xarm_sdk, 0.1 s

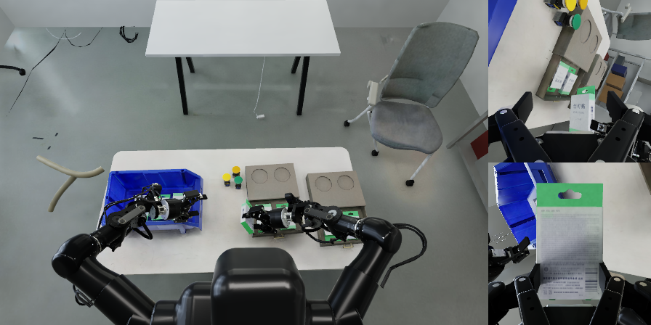R 342 -26 197, 9 83 -56, -39 -48 -78, 66. L 403 153 219, 32 -75 -57, 43 -42 80, 88. Camera 1 8 1275, 49 -2 -87, -1 -100 1
right.set_servo_cartesian([342.2, -25.5, 197.0, -125.4, 16.1, -17.6])
right.set_gripper_position(640)
left.set_servo_cartesian([402.6, 153.2, 218.9, 125.6, 10.7, 30.9])
left.set_gripper_position(846)

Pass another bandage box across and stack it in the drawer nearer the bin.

right.set_servo_cartesian([351.2, -37.5, 180.0, -131.7, 10.5, -16.6])
right.set_gripper_position(601)
left.set_servo_cartesian([422.8, 175.3, 213.5, 132.1, 4.8, 29.2])
left.set_gripper_position(798)
